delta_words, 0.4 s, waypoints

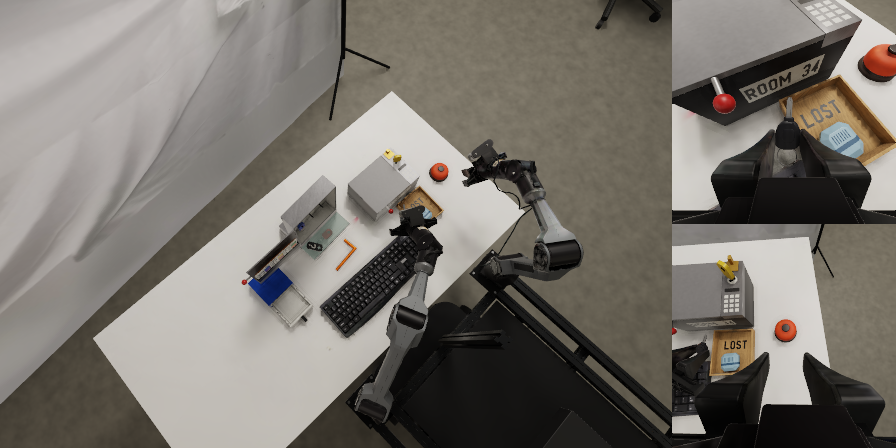R 429 1234 549, -32 86 41, 80 1 60, 39. L 237 1386 425, -18 75 63, 97 1 26, 29. Camera 1434, -1 96 28, 100 1 0

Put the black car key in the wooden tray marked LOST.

R right 0 open 1 L right 20 up 6 away 38 tipaway 4 cw 5 tipleft 1 close 4
